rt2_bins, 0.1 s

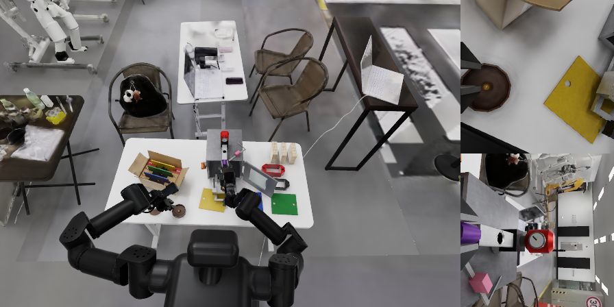R 568 -2 266, 96 21 -17, 21 -98 0, 24. L 392 272 94, 23 -33 -91, -83 -55 -1, 19. Camera -106 -48 1380, 56 2 -83, 6 -100 2

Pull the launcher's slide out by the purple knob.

0 128 128 128 128 128 128 226 127 126 123 127 129 131 208
